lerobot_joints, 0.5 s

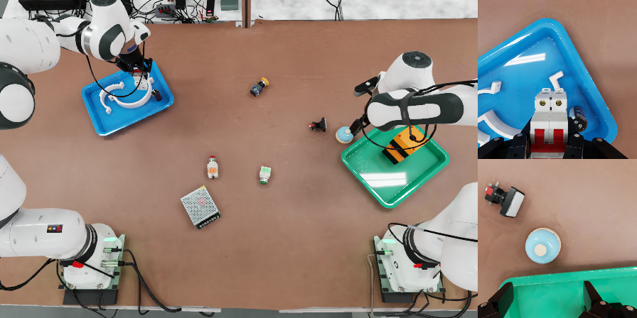R joints 62 -3 -49 -152 -1 148 -16, 396 -415 105, -3 0 -100, 52 -86 -2, 84. L joints 2 27 -14 -108 12 133 -19, 620 413 121, -1 4 -100, -1 -100 -4, 38. Camera -76 2 1064, 35 3 -94, 1 -100 -3
{"right_j1.pos": 62.2, "right_j2.pos": -3.0, "right_j3.pos": -49.0, "right_j4.pos": -151.6, "right_j5.pos": -1.3, "right_j6.pos": 148.0, "right_j7.pos": -15.7, "right_grip.pos": 94, "left_j1.pos": 1.6, "left_j2.pos": 26.6, "left_j3.pos": -14.3, "left_j4.pos": -108.1, "left_j5.pos": 11.9, "left_j6.pos": 133.2, "left_j7.pos": -19.1, "left_grip.pos": 42}

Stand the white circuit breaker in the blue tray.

{"right_j1.pos": 63.6, "right_j2.pos": 5.8, "right_j3.pos": -45.6, "right_j4.pos": -148.9, "right_j5.pos": 10.5, "right_j6.pos": 152.5, "right_j7.pos": -20.8, "right_grip.pos": 94, "left_j1.pos": 6.0, "left_j2.pos": 30.2, "left_j3.pos": -13.2, "left_j4.pos": -108.4, "left_j5.pos": 10.4, "left_j6.pos": 137.8, "left_j7.pos": -12.4, "left_grip.pos": 0}
